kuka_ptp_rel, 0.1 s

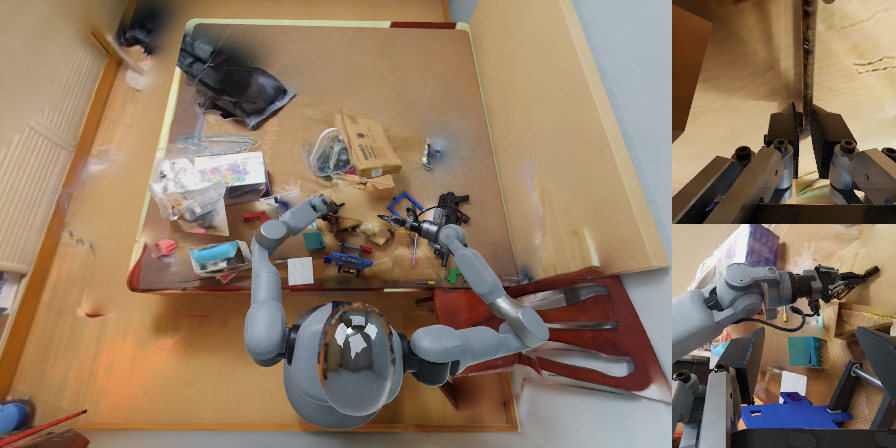R joints -29 24 -20 100 113 -37 -7, 498 -134 323, 37 79 -48, 23 -58 -78, 65. L joints -3 -77 86 -40 107 -20 -15, 653 63 15, 37 -32 -87, 77 63 9, 12. Camera 68 44 1454, 32 2 -95, 8 -100 1

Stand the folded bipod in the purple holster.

R: PTP_REL {A1 0.61, A2 2.97, A3 -0.60, A4 -1.30, A5 -0.71, A6 0.43, A7 1.61}
R: GRIP(39.6)
L: PTP_REL {A1 -1.58, A2 2.20, A3 -0.10, A4 -4.30, A5 0.10, A6 0.17, A7 1.09}
L: GRIP(0.0)
